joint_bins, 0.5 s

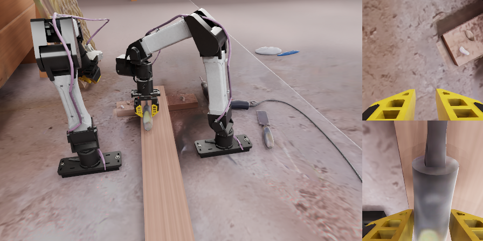R joints 55 100 73 -67 -10 57, 144 25 95, -18 3 -98, -5 -100 -2, 32. L joints 4 83 69 -58 10 27, 315 221 169, 32 -16 -93, -43 -90 1, 20. Camera -666 57 632, 80 -16 -58, -20 -98 0

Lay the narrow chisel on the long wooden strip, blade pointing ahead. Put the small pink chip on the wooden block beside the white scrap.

128 128 127 128 128 128 55 128 128 128 128 128 128 57
